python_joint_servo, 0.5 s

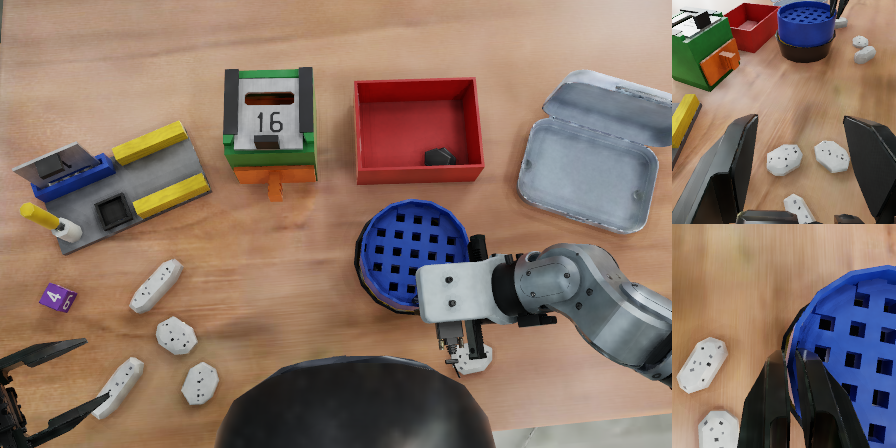R joints -33 -73 29 -42 33 36 51, 177 -78 85, -2 63 -78, 100 3 1, 5. L joints 54 73 27 4 -72 -42 -84, 121 247 142, 39 -87 -29, -92 -39 -7, 49. Camera 113 16 689, 25 -1 -97, -4 -100 0
right.servo_j([-0.579, -1.280, 0.504, -0.726, 0.571, 0.636, 0.886])
right.gripper.move(0.005)
left.servo_j([0.944, 1.275, 0.464, 0.072, -1.254, -0.741, -1.469])
left.gripper.move(0.049)

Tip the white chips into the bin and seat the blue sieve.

right.servo_j([-0.630, -1.339, 0.386, -0.777, 0.715, 0.724, 0.921])
right.gripper.move(0.000)
left.gripper.move(0.050)
